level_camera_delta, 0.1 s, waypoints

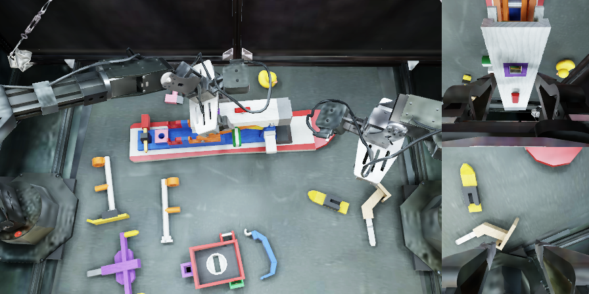R 268 690 229, 13 99 5, 43 -10 90, 41. L -13 725 344, 53 85 4, -8 1 100, 51. Camera 849, -4 94 35, 100 4 0

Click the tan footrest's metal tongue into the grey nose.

R496516484496470494499 L500500500500500499459
